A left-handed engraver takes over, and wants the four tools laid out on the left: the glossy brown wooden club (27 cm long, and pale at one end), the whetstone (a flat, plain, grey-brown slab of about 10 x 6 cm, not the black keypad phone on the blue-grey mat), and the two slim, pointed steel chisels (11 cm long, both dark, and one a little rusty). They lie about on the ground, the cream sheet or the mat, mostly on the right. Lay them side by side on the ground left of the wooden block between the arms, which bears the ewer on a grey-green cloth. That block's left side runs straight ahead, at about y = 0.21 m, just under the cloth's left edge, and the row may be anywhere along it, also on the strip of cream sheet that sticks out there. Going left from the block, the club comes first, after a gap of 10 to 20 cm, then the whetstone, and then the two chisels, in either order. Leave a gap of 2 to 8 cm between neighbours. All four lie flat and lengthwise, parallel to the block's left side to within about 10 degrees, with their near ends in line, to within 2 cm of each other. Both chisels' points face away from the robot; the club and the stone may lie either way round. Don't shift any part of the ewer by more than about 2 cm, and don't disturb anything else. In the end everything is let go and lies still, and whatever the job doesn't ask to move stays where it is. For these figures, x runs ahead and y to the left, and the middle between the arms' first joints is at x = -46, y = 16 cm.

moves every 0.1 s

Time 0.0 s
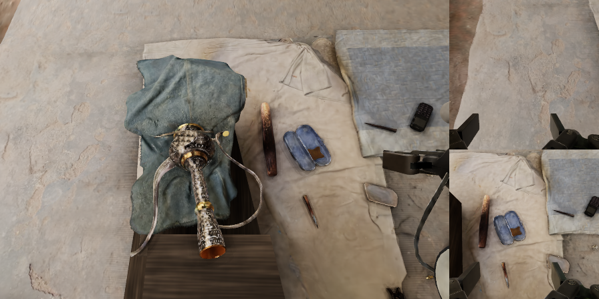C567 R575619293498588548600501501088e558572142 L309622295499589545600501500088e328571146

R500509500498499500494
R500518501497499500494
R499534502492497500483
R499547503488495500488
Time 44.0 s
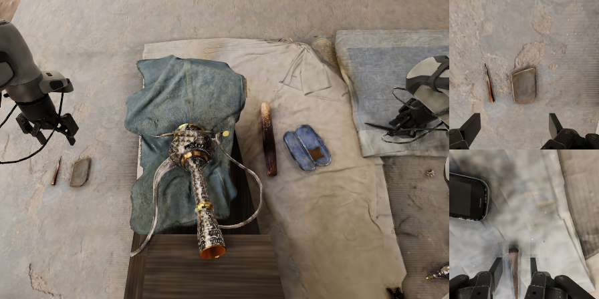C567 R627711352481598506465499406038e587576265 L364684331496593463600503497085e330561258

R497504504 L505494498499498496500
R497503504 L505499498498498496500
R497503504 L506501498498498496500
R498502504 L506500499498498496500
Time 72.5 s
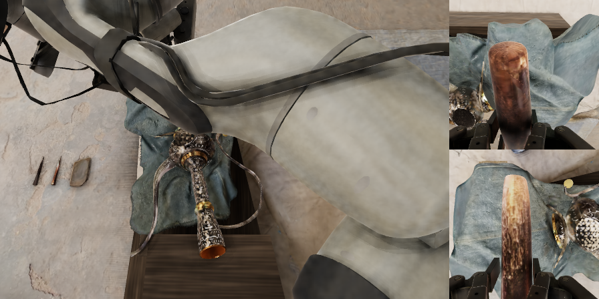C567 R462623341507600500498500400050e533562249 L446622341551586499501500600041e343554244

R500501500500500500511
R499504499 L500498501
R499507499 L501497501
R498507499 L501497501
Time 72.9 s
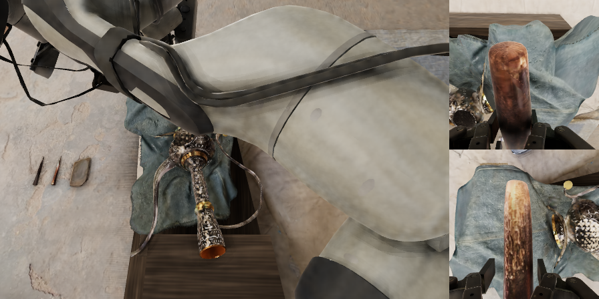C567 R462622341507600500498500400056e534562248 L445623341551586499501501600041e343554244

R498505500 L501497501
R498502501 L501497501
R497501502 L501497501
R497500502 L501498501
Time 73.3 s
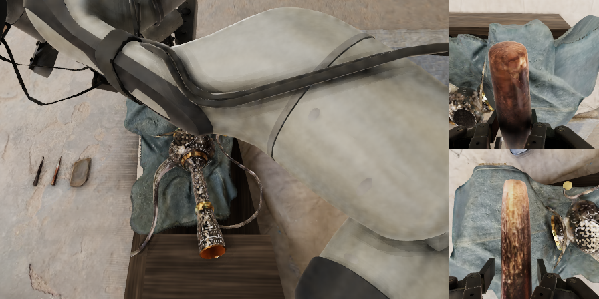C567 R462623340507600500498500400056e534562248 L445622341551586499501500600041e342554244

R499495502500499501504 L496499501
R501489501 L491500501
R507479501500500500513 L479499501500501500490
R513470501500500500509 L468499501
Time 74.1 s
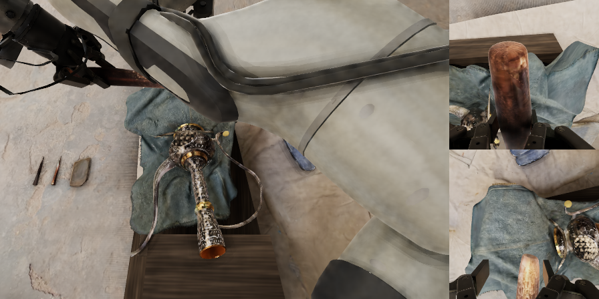C567 R472612344506600501499502400069e538559246 L424622343549587494513499599041e337552242

R560491492 L418507506498534498490
R560499489 L423514511498539497490
R559504489 L442536514498542497490
R557507491 L458559518498544497490
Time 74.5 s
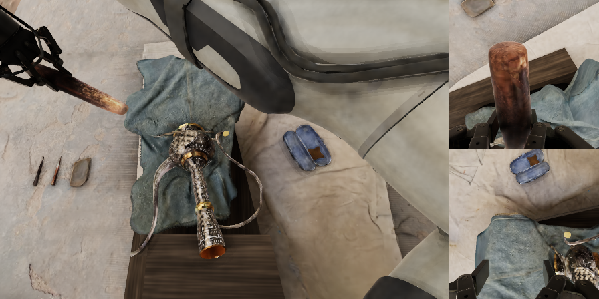C567 R490611344507600500499500400069e545554241 L397626343543587477549499587041e332554247

R557509492 L477580519498544498490
R556509493 L490592518497545498490
R555511494 L498595517497545499490
R554511495 L503594515497545499490
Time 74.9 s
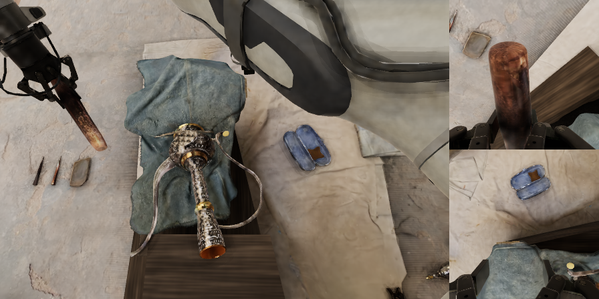C567 R507615345508600499498500400069e550550236 L390652346529587459582500558041e333567264

R553513497 L505591514497545499490
R552514498 L505590513498544499490
R547514499 L504590512498539500490
R542513499 L503591510498535500490
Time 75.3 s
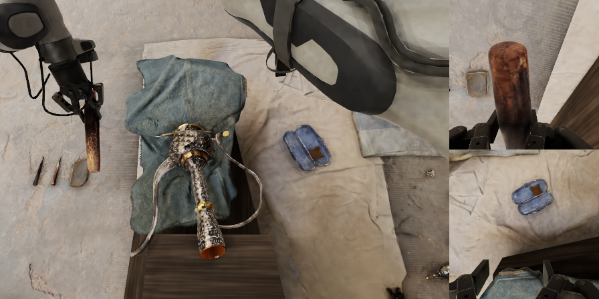C567 R521619347508600499498499400069e554548233 L390676348511587451597500523041e339583276

R532510498 L502584508498525500490
R524508498 L500577506498518500490
R513503497 L499564506499511500490
R505500496 L499553507500507500490
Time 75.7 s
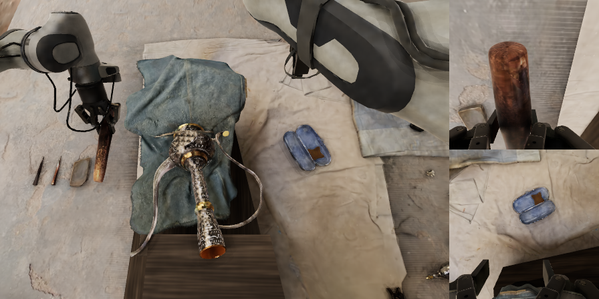C567 R530623349508600499498499400069e555548232 L390699349502586448600499503041e344599282

R500497496 L499540506500504501490
R499496496 L500531505500503501490
R499495496 L500524504500503501490
R499496496 L501520503500504501490
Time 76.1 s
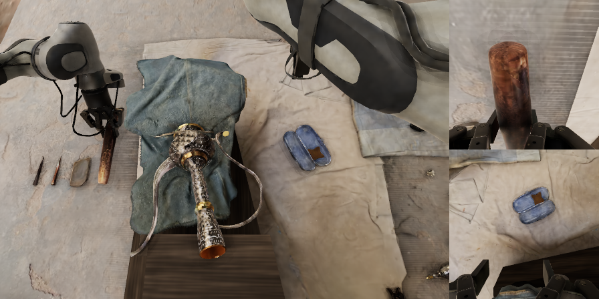C567 R531623348508600499498499400069e556548231 L390709350502585448600499502041e345605284

R500496497 L501518502500504501490
R500498498 L501516501500504502490
L501515501500503502490
L500515500500503502490
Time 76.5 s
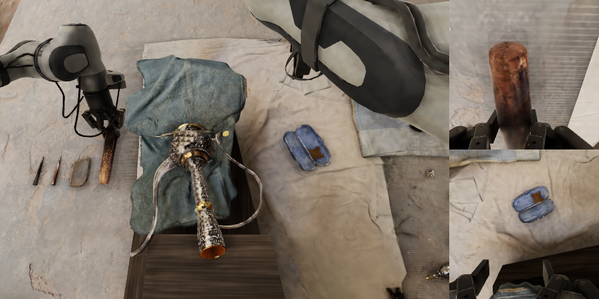C567 R530622347507600500499500400069e556547230 L390710350502585448600499502041e345607284

L500514500500503502490
L500513500500503501490
L500512500500503501490
L500512500500503501490
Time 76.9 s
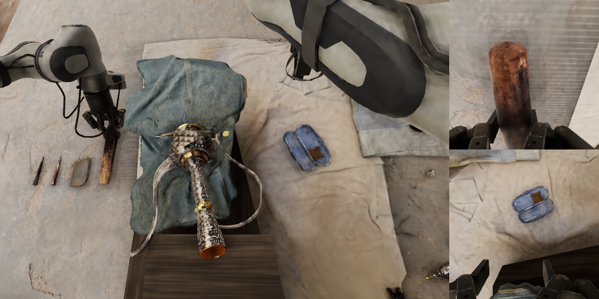C567 R531622347507600500499500400069e556547230 L390711350502586448600499502041e345607284

L500511500500503501490
L500511500500503502490
L500510500500503501490
L501507500
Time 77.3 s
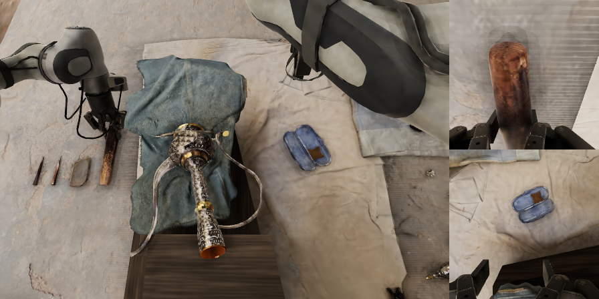C567 R531622347507600500499500400069e556547230 L390713350500586448600500500041e346609284

L500503500
hold
hold
hold
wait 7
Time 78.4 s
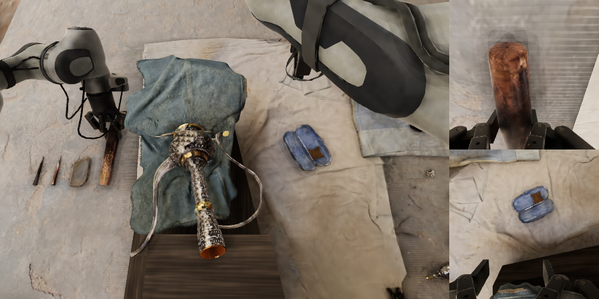C567 R531622347507600500499500400069e556547230 L390713350500586448600500499041e346610284

L500502500500500500515
L500502500500500500515
L500502500500500500515
L500501500500500500509
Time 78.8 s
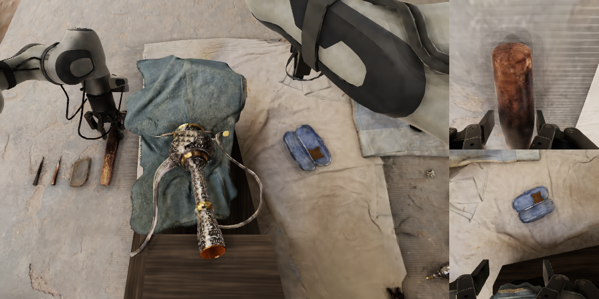C567 R531622347507600500499500400069e556547230 L390714350499585448600500499056e346610284

hold
L501496501
L501495501
L501496500
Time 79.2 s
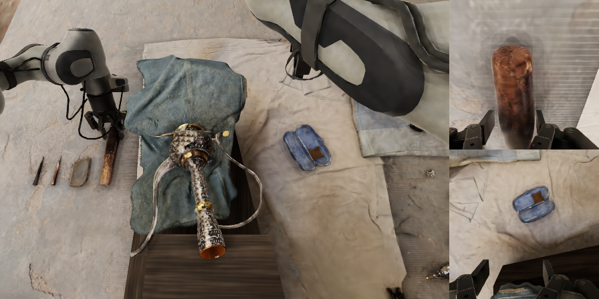C567 R531622348507600500499500400069e556547231 L390715350500586448600500499055e347611284

L501497499
L501497498
L501497498
L500490499500500501505
L500483500500500501505
L499470501500500501513
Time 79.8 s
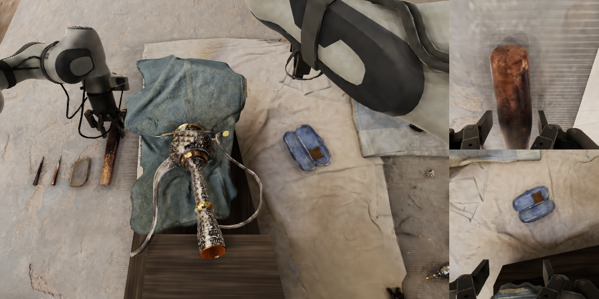C567 R530622348507600500499500400069e556547231 L390713351500586449600500498060e347609284

L499459502500499501508
L499445504503499500508
L499436506506499500500
L499436504507499500500
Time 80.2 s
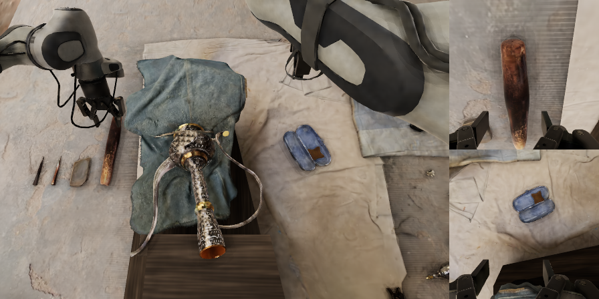C567 R530622348507600500499500400069e556547231 L391698355500589454600499497068e346602282

L497440500507498501500
L495453497505498501500
L494465496504497501500
L494483495502497501500
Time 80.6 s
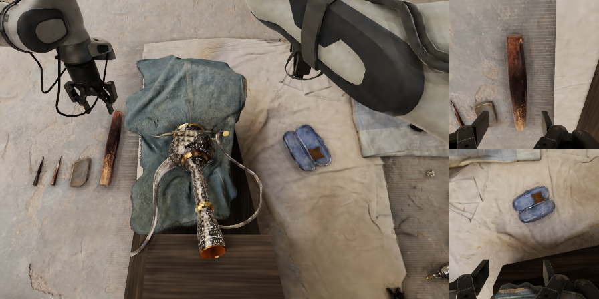C567 R530622348507600500499500400069e556547231 L392682357499592460600499496068e345591279

L494496495501496501500
L495503495500496501500
L495505495499496501500
L495504495499496501500
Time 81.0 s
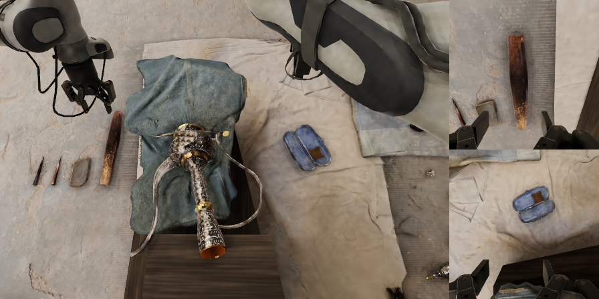C567 R530622348507600500499500400069e556547231 L391681356499592461600499496068e345589278

L496502496499496501500
L497501497500497501500
L499499497
L500498498
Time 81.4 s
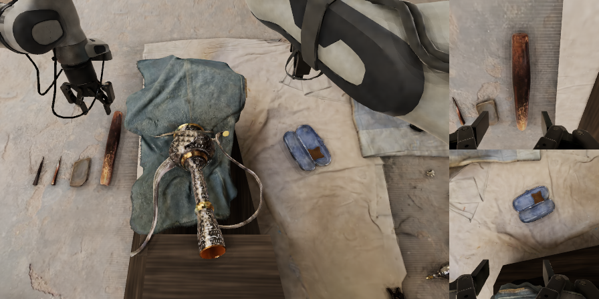C567 R530622348507600500499500400069e556547231 L390682356499592460600501499068e344588278

L501497498
L501498499
hold
hold
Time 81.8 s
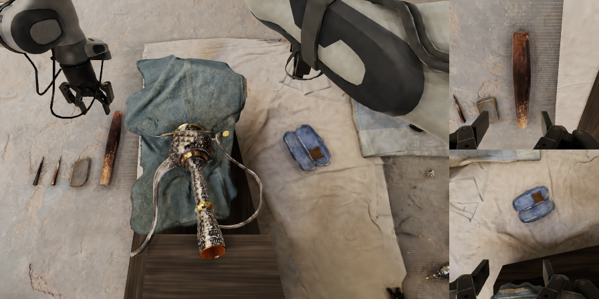C567 R530622348507600500499500400069e556547231 L390681355499592461600501499068e344587277

L501502500
L501501501
L501501501
hold
hold
L502501501
L502501501
L502501501
L502501501
L502501501
L502501501
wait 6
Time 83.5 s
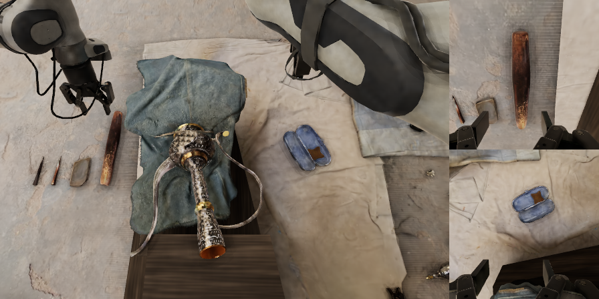C567 R530622348507600499499500400069e556547231 L390681355499592460600501499068e344588277

done
